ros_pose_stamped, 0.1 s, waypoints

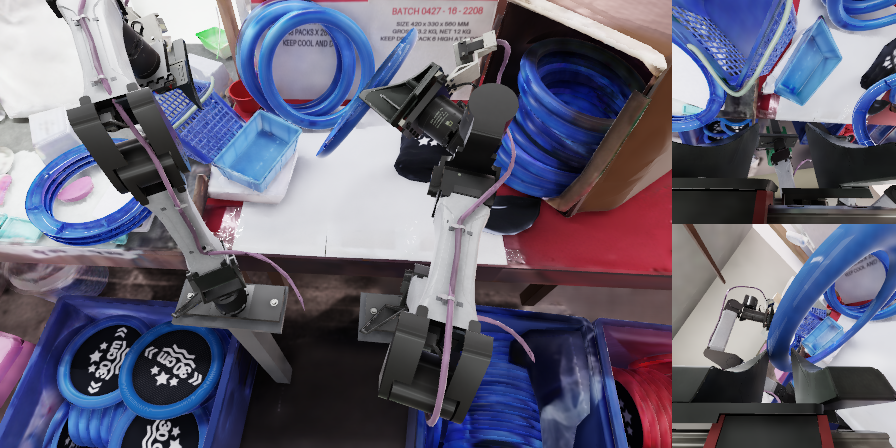R 231 -72 363, 65 75 13, 54 -33 -78, 34. L 291 301 272, 36 -15 -92, 25 -94 24, 74. Camera -260 -72 762, 53 8 -84, 10 -100 -3
right_pose: {position: {x: 0.2308, y: -0.0724, z: 0.3630}, orientation: {x: -0.659, y: 0.015, z: -0.482, w: 0.578}}
right_gripper: {position: 0.0339}
left_pose: {position: {x: 0.2905, y: 0.3009, z: 0.2718}, orientation: {x: 0.970, y: 0.144, z: 0.169, w: 0.101}}
left_gripper: {position: 0.0737}

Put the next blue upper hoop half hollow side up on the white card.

right_pose: {position: {x: 0.2282, y: -0.0725, z: 0.3607}, orientation: {x: -0.657, y: 0.021, z: -0.481, w: 0.580}}
right_gripper: {position: 0.0000}
left_pose: {position: {x: 0.3309, y: 0.2202, z: 0.2749}, orientation: {x: 0.955, y: 0.077, z: 0.160, w: 0.238}}
left_gripper: {position: 0.0795}
